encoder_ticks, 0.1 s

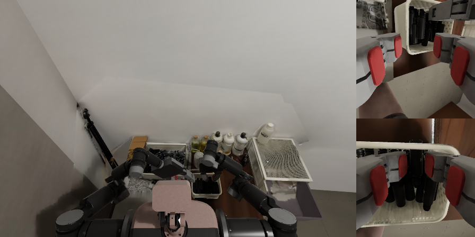R joints -41 105 -146 85 37 -126 -109, 379 -224 71, -1 -9 -100, -1 -100 9, 36. L joints -138 -109 149 -102 -46 99 -92, 320 -66 182, 1 -56 -83, -2 -83 56, 61. Camera -126 -27 1223, 69 2 -73, 0 -100 -2
1587,3239,390,3020,2472,615,803,36,474,807,3742,884,1530,3180,1001,61

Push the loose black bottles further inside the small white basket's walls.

1585,3239,387,3019,2470,618,803,38,474,807,3742,884,1530,3180,1001,66
